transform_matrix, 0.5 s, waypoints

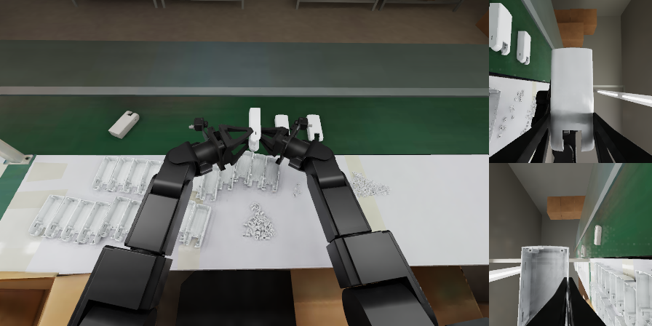R 579 -13 158, 51 86 1, -1 1 -100, 2. L 543 15 180, 49 -87 -3, 1 -3 100, 43. Base. Camera 217 28 609, 51 -1 -86, 1 -100 2
right matrix: 0.858 -0.012 0.514 0.579 -0.513 0.015 0.858 -0.013 -0.018 -1.000 0.006 0.158; gripper: 0.002
left matrix: 0.871 0.010 0.491 0.543 0.491 -0.031 -0.871 0.015 0.007 0.999 -0.032 0.180; gripper: 0.043
base: 0.000 0.000 0.000

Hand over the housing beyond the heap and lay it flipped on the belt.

right matrix: 0.863 -0.003 0.505 0.582 -0.505 0.003 0.863 -0.012 -0.004 -1.000 0.001 0.161; gripper: 0.026
left matrix: 0.871 0.006 0.491 0.545 0.491 -0.031 -0.871 0.014 0.010 1.000 -0.030 0.182; gripper: 0.030
base: 0.000 0.000 0.001
